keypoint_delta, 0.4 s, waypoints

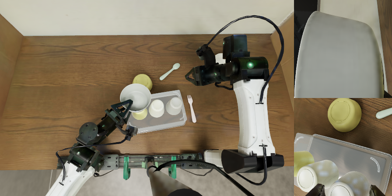R 173 592 289, -52 80 30, 83 39 40, 35. L -64 630 184, 69 8 72, -1 99 -10, 46. Camera 910, 0 95 32, 100 0 0

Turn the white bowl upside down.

R608584571516507527531503517 L419551478500518476497608488
